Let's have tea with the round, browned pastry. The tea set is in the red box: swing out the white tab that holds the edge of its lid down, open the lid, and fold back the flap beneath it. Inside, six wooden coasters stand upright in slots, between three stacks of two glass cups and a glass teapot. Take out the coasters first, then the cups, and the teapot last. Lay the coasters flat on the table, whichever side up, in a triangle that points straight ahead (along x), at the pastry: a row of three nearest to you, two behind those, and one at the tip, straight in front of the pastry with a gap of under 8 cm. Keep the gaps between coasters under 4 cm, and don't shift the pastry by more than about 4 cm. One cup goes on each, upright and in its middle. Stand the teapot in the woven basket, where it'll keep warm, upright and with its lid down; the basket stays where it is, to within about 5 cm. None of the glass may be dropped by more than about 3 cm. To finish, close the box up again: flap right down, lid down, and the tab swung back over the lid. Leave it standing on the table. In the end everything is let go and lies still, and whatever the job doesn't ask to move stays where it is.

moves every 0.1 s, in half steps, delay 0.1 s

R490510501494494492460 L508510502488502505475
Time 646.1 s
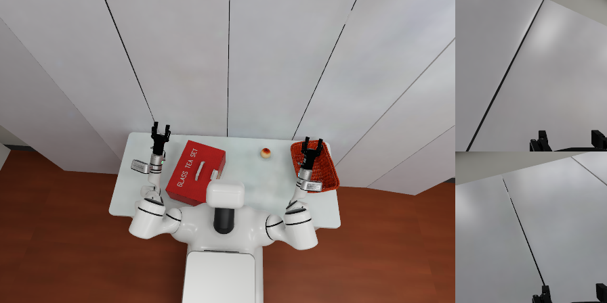C563 R600755402517438577595530503062e573760317 L426750417518439577588474459062e426761322

R490508501490496495460 L508510502488502505474
R490510497482494493470e417540416 L506524496482500507483
R470518498465488486489e417548346 L524534503467506516500
R453534491451484481500e444534317 L532544502453506523500
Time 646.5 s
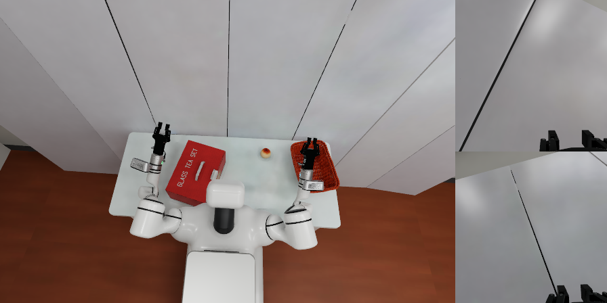C563 R596757403505446584598521508021e570762306 L431753418526452584587475458036e427764308

R449534483445482481500e480510327 L532558500445504527500
R449540481443480477500e512488351 L532562500442506531500e423470404
R461550480444482471500 L532560500440508533500e364440433
R469550486446482469500 L526560497438508535500
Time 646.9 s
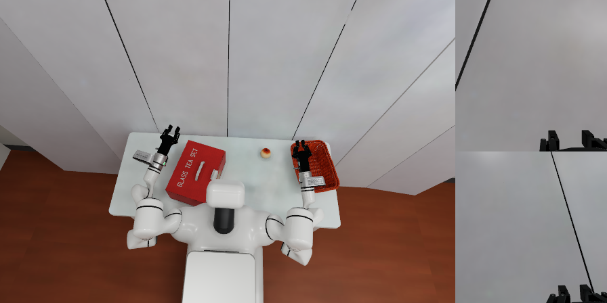C563 R583764401484481597598511519020e570763280 L441764419538494592589473462036e415758294

R463544488448480469500 L530550498446510537500
R485526491471488478500 L510526499470506530500
R485524491473488475500 L512524501466508530500
R462534492459480476500 L532536494450510531500
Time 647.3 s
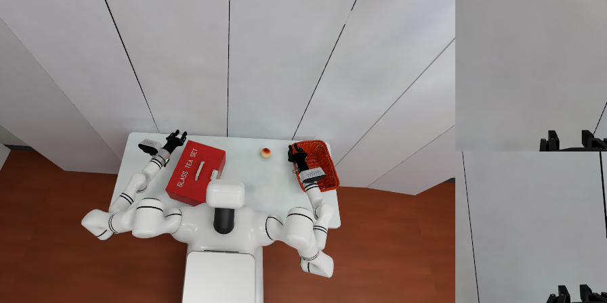C563 R576771400472511595596505528020e589750273 L449775417541532585591475466036e388730306

R455534490452474467500e703326551 L534526496446512539500
R462532494458474466500e693270626 L536514490448508539500e574274678
R486510499474482471500e623308619 L528496494469504526500e566360605
R494514500468484472500e567282667 L537494484465504526500e595366591
